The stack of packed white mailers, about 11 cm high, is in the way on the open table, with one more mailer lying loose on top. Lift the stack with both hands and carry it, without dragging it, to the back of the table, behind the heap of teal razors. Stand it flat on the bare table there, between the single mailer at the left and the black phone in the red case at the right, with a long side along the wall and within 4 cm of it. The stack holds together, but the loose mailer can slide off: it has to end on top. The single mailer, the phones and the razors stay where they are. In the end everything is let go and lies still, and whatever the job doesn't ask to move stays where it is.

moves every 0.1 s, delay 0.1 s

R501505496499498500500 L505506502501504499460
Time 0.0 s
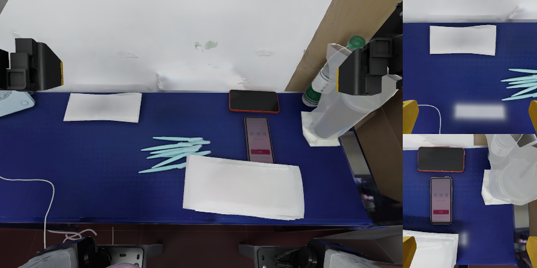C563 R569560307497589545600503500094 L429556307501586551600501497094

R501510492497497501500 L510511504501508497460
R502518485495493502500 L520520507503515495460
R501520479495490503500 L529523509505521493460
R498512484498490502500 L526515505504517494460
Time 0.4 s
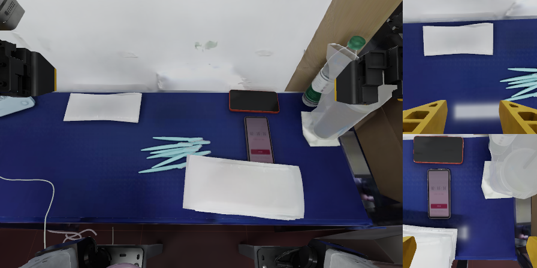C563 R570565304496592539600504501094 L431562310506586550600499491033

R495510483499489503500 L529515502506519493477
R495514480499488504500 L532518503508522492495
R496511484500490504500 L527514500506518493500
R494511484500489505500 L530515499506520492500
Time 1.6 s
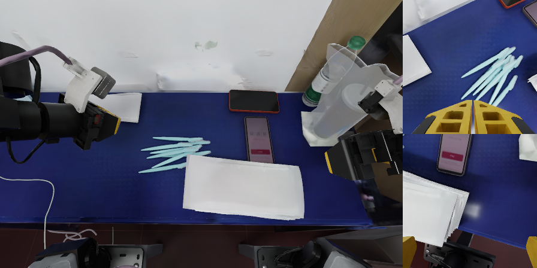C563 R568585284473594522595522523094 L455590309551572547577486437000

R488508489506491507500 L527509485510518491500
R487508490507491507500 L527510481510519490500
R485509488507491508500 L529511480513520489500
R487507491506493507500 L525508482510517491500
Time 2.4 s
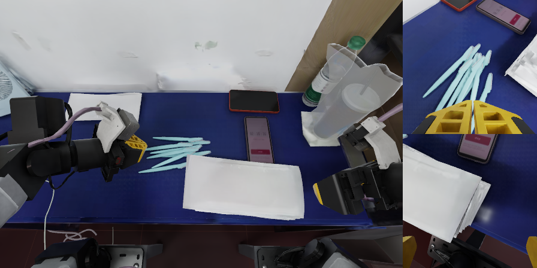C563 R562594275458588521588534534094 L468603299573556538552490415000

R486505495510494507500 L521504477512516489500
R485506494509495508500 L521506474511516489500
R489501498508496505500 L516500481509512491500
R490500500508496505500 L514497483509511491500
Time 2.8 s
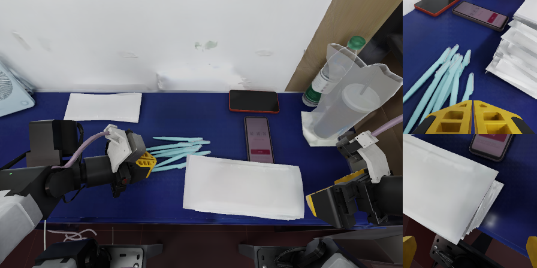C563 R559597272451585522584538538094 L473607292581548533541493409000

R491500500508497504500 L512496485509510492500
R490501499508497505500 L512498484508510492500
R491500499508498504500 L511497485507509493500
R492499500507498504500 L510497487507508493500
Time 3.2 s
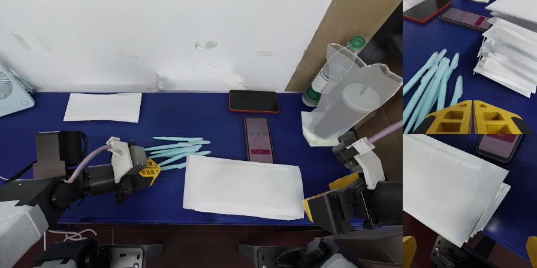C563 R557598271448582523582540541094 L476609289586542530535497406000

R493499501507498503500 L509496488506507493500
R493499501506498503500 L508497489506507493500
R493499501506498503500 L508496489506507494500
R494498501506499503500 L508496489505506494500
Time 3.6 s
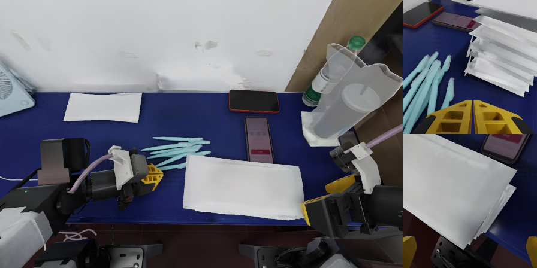C563 R556599270446581524580541543094 L477610286588538528531499405000

R495498502506499503500 L507495492505505495500
R496497503505499502500 L506494494504504495500
R496497503505499502500 L505494496502504496500
R497497503505500502500 L504494496502504496500
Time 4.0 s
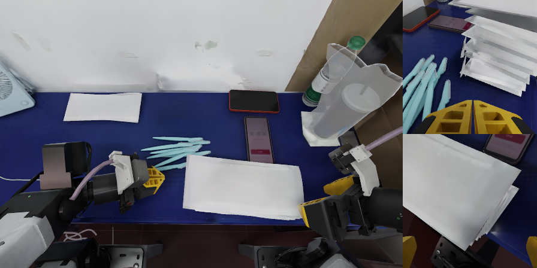C563 R555599270445580525580541544094 L478611285589537527529501404000

R497497503505500502500 L504494496502504496500
R497497502504500501500 L504493497502503496500
R498498502 L503494497501502497500
L502496498
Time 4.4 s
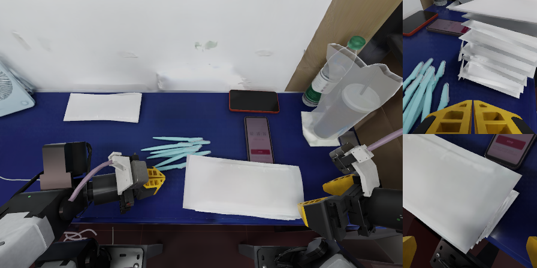C563 R555599270444578528579540546094 L479610284590534526527502404000

L501498499
hold
hold
hold
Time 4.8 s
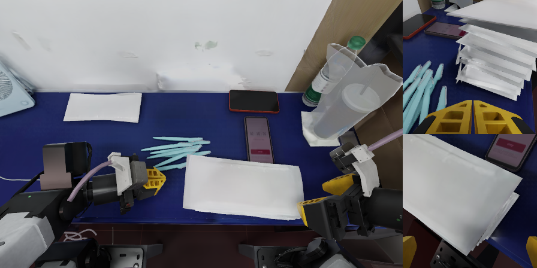C563 R554599270444578528579540546094 L479609284591533525526502403000

hold
R499506499498499504500 L506505503501502498500
R497512498497498507500 L511510506501505496500
R494517497497498512500 L518517499497507493500
R493518498499498513500 L521521491493508493500
R494516499500497513500 L520518487491507493500
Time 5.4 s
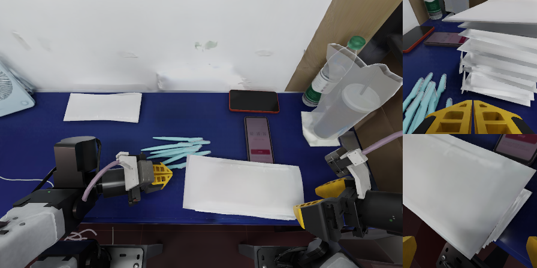C563 R553603269436573524574550544094 L484611286594527521519512402000

R496511500502497509500 L513513489489505494500
R495508501502498506500 L511511492489503496500
R495506501502498503500 L511507495492503498500
R494505501501499503500 L510507496492503499500
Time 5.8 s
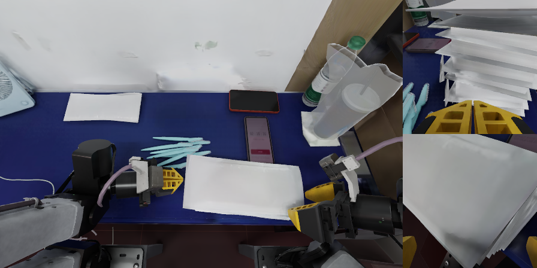C563 R551607268428566523568558545094 L489614284597522513511509401000

R494505500 L508506497493502499500
R495504500499499502500 L506504500496501499500
R494503501499498502500 L506503500496500500500
R493502502 L507504499496500501500
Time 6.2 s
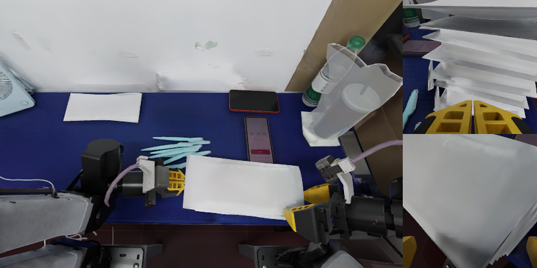C563 R549608268427564523566559546094 L492615283598520508507505400000

R492502501499499503500 L507504500497500501500
R494501501 L504505502497498502500
R497500501 L501505504497497502500
R499500502 L499504505498497502500
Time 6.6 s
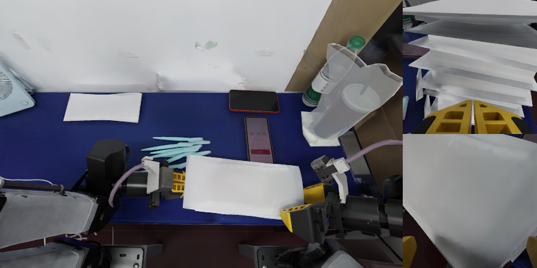C563 R547609268425563522564560547094 L495615282598520504504504400000

L499504505499497502500
L499503505499497502500
L499503505500497502500
L499503505500497501500
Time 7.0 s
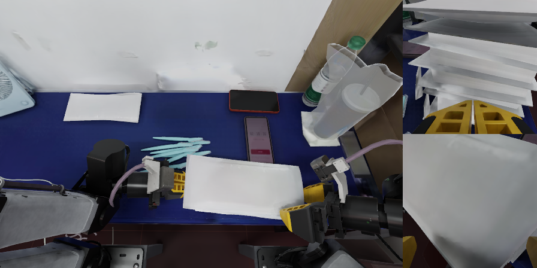C563 R547609268425563522565560547094 L495615282598520505504503400000

L499502504
L499502502
hold
hold
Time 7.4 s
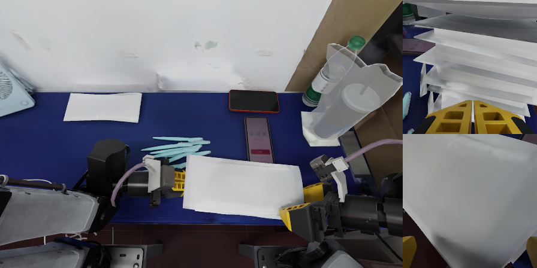C563 R547609268425563522564561546094 L495616283598521507506503400000

hold
R493497501501501504500 L504498496500503499500
R485493502501501507500 L509496492500505498500
R481489503502502511500 L510492489500508496500
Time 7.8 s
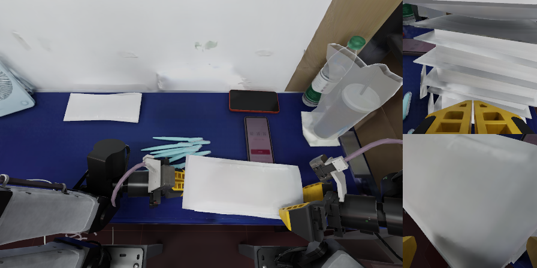C563 R546609269425562522564561546094 L495616283598521507507503400000

R477485503503503515500 L511489484500511495500
R479480503504504515500 L511482484501512494500
R480476505504504514500 L511476485502513493500
R480468507504506515500 L510468484503514492500
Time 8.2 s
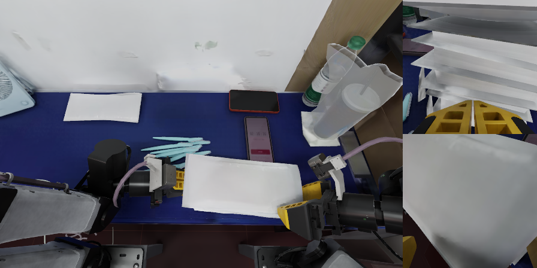C563 R546608269425562521564561546094 L495616284597521508507502400000

R480460509503508516500 L510461483505515491500
R478453515505509518500 L508455487509516489500
R476448521506510519500 L506453490512517488500
R470445528507509523500 L502453496512516488500
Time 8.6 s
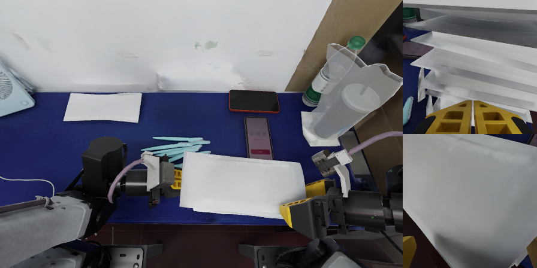C563 R545602270425563521565562544094 L495611283597521508508500400000

R466443533506508526500 L499453501513515488500
R468451527506508526500 L502460496513516488500
R465450527504506529500 L502461500513515488500
R460447528503503531500 L499462505510514488500
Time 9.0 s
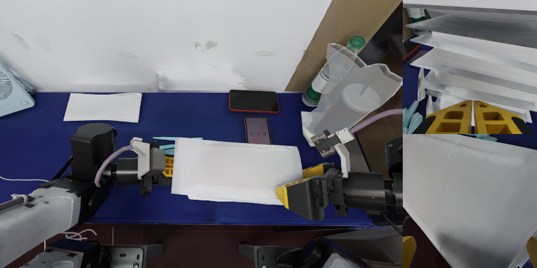C563 R542596276424561523564564543094 L491605289598519511510503401000

R461448525504502531500 L501462504509514488500
R456449525502500533500 L500465509510513488500
R452451526500496534500 L497468513508511488500
R453452520499495534500 L500469509508512488500
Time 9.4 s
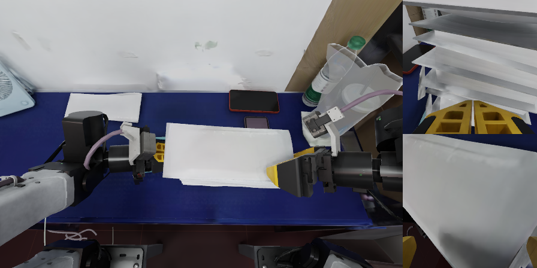C563 R537592286423558525563564544094 L486602297597518515515504401000

R452453518498493534500 L500470510508512489500
R450455519500490533500 L499472514507511489500
R450454517500488533500 L500472516510511488500
R450453516500487532500 L501472517509510488500
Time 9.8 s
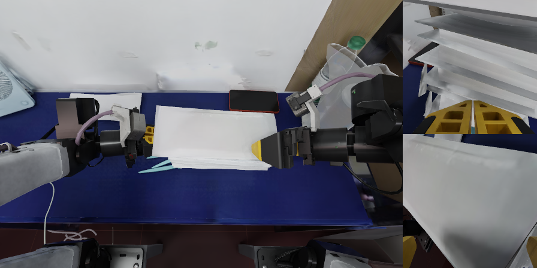C563 R531592296420555524560567543094 L480602308596519521521503402000

R448454517501485531500 L500473518507510488500
R449454515502484530500 L502473517506510488500
R448454515502483529500 L502475518506510488500
R448455515503482528500 L503475519504509488500
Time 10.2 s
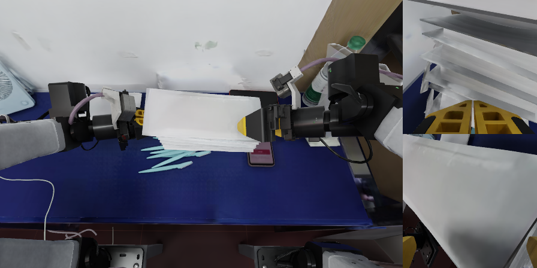C563 R525593308418552524556570543094 L473602319595519527526504404000

R449455512503482527500 L504475518504509488500
R449456511503481526500 L505476518502508489500
R448456512503481525500 L506477521500508489500
R450457508504480524500 L508478517499509489500
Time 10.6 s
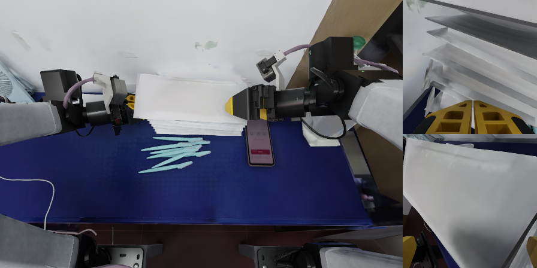C563 R519593320415547523553572545094 L466602331593518533533505406000

R450461507503480523500 L509483517500509490500
R449465509504480522500 L509488519501508492500
R454464501504480521500 L513487511502509492500
R455469496504480520500 L516493508502509493500
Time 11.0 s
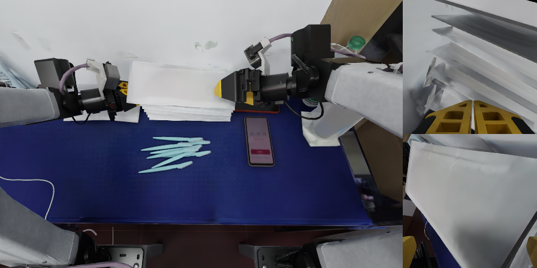C563 R513595330413543522549574546094 L460603341591518538538503408000

R455472497506480520500 L517497509503510494500
R456479495506479520500 L517502509504510495500
R459484489504479519500 L520506504505510496500
R464486482504480519500 L524507497505511496500
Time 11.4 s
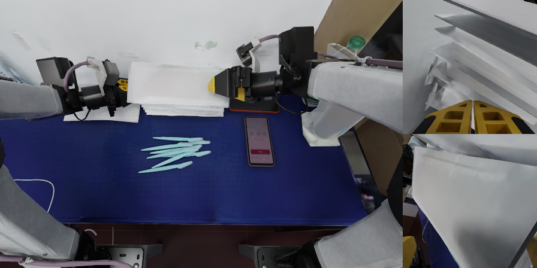C563 R510600336411540522546576547094 L457608347589520542542505409000

R467487478504481519500 L527507492505512496500
R468488474503481517500 L529507489503513495500
R470491472501481516500 L531507486502514494500
R471492473501483515500 L530506485502514494500
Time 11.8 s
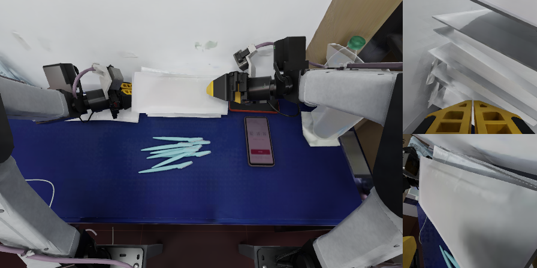C563 R509604339409537521542576549094 L455613350587522545544507411000

R473497473499484513500 L530510484501513495500
R481502478496488509500 L524511487500510496500
R486506483495492506500 L520513488498508497500
R490507487496494504500 L517513489497506498500
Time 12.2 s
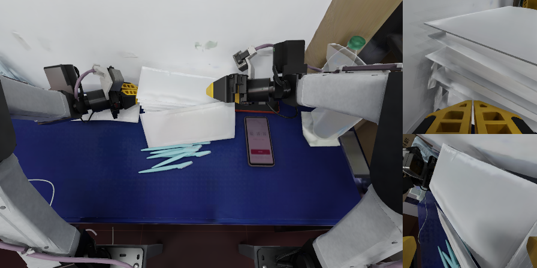C563 R508605339408534521540575552094 L455615351586522546544511411000

R494506490498496502500 L515509489498506497500
R496505494499497501500 L514507489498506497500
R499505496500499500500 L513506490498506497500
R501506498500500499500 L511506490498505497500
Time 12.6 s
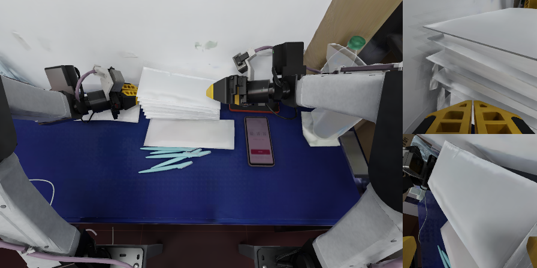C563 R508606338408534521540576551094 L454615351586523546544511411000

R503507500500500498500 L510505491499505497500
R505507501501501497500 L509504491498505498500
R507507503502503496500 L508504491498504498500
R508508505502503495500 L507502492500504498500
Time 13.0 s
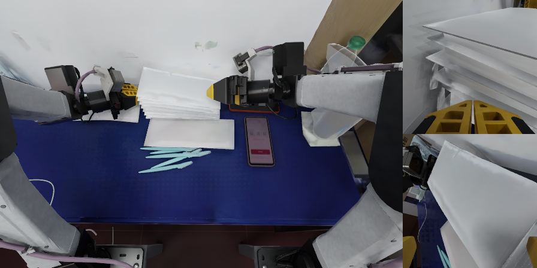C563 R509606338409534521540576551094 L454616351586523546544510411000

R508508505501503495500 L508502493500504498500
R507507504501503495500 L508502492500504498500
R507506504501503496500 L508502492499504498500
R507505505502503496500 L508502492499504498500
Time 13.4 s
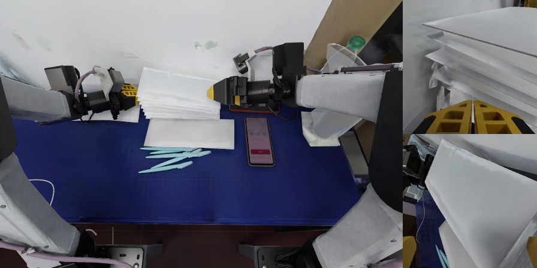C563 R509607338409536521542575551094 L454616350586523545544510411000

R507505505502503496500 L508502493500504498500
R506504505502502497500 L508501493500504498500
R506504504502502497500 L507501494500503498500
R504503502 L506501496500503498500
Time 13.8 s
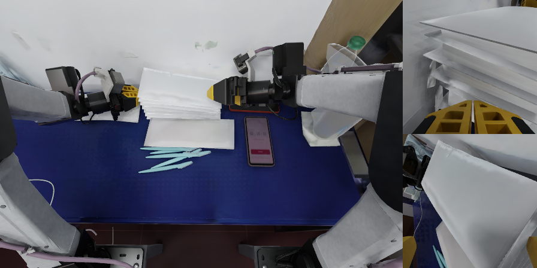C563 R509608339410537523544574551094 L455616350587523544543510410000

R503502501 L505501497
L504500499
L503500500
hold
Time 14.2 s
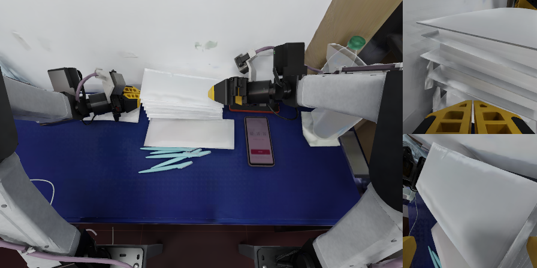C563 R510608340411539524546573551094 L456616349588521542541509409000

R499499499
R499499499
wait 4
R507499499499501501500 L493501498499499500500
R516499498499502501500 L486502495498498500500
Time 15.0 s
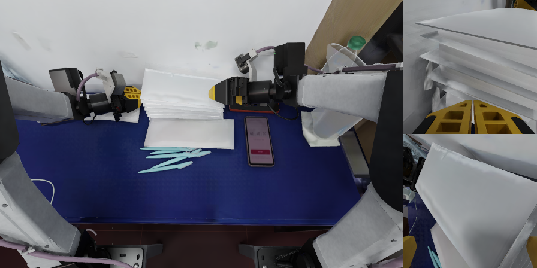C563 R511609340411539524546573551094 L457616348588521542541509409000

R523495492499506502500 L473495493497492498500
R527490487500510502500 L460485496499487499500
R521485485499513503500 L461482492494483495500
R515480488498515504500 L468476491490482493500
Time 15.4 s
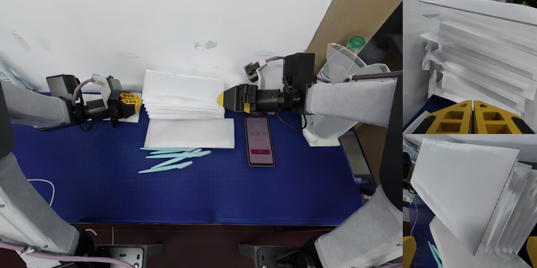C563 R517611335412539528548576545094 L453618345587520544545503411000

R511484488494516505500 L480476487485483489500
R511491489490518505500 L483480485481483487500
R512493490489519505500 L485482485479482486500
R513492492489520505500 L485483486478482486500
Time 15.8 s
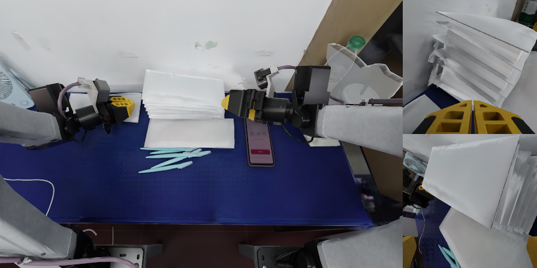C563 R519608329414535537548580536094 L450614338584517552554487417000

R512492493490521506460 L486483488478481486500
R511492494490521505460 L486483490479479487500
R509493493489522505460 L485484492480478488500
R507493494490522505477 L484485494480477488500
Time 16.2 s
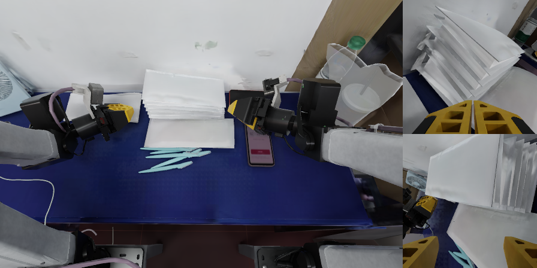C563 R521607324419535547548585520049 L452612331580516558559462429000

R506494495490521505490 L484487495480477488500
R505497495490521506500 L484489496481476488500
R505498495490521505500 L485490496482477489532
R504498494490521505500 L487491495481477489532
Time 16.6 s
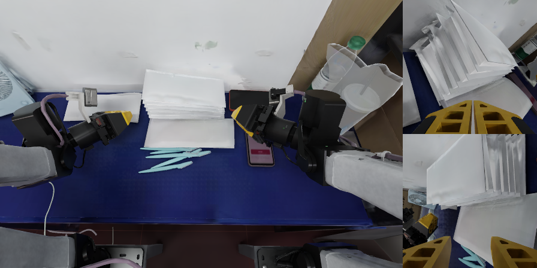C563 R522607320426536556546589503033 L451610326573519566562440449006

R504497495492522505500 L489492495481477489519
R504498496492522505500 L492494494482477489500
R505499497492523506500 L491496495482477489500
R506499499493524506500 L491498495482476488500
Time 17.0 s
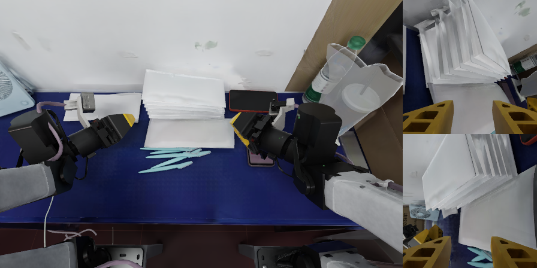C563 R520608315433540563541590487033 L454609320565525571559424472032

R507500498493524506500 L490499496483476489500
R507501498493524506500 L490500495483476489500
R507502498493524506500 L490502495483476489500
R507504497493525506500 L491503495483475489500
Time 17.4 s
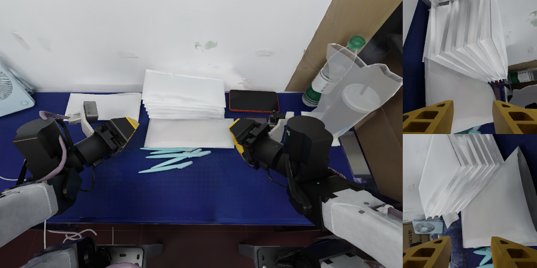C563 R519610312441543569533590472033 L457611315559532574551414497032

R508504497493525506500 L491506495483475489500
R509504498493525506500 L490507496483475489500
R509503500494525506500 L489509497483475489500
R508503500494525507500 L489509496483475489500
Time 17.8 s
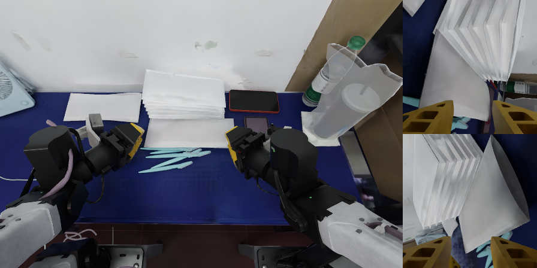C563 R517613308451548573524588459033 L461614310553540575539410521032

R509504500495525507500 L489509496484475490500
R510503500496524506500 L488507498487476491500
R510503500496521505500 L487506501490478493500
R511501502498517503500 L484504503494482496500
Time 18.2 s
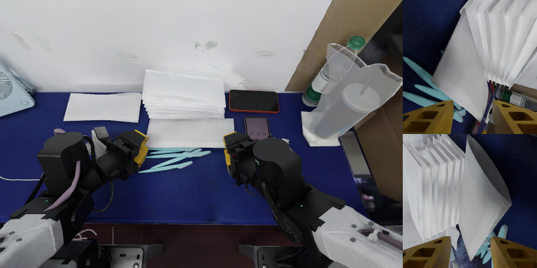C563 R516616305460552576512585448033 L464617305547548574524412542032

R510500503500515503500 L485503503495484498500
R508500502500514502500 L486502502495485498500
R507503500499513502500 L488502501495485498500
R508504499499513502500 L488502502495485498500
